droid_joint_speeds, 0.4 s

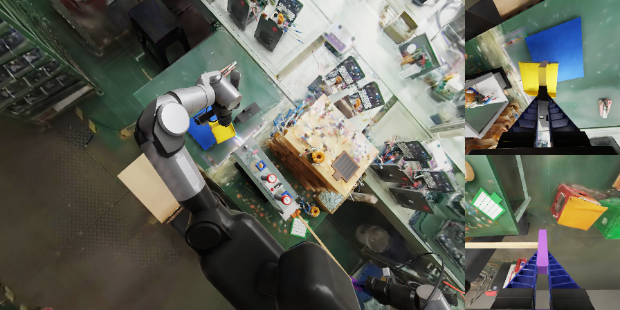R joints 86 -123 -71 -68 -116 90 -101, 233 -560 240, -28 2 -96, -7 -100 0, 18. L joints 61 119 42 -97 121 58 -76, 310 436 190, -4 -10 -99, 29 95 -11, 18. Camera 75 312 1058, 18 -4 -98, 71 -68 16

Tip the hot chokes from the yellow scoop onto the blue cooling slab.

[0.00, 0.00, 0.00, 0.00, 0.00, 0.00, 0.00, 1.00, -0.15, -0.08, 0.00, -0.24, -0.19, 0.03, -0.57, 1.00]
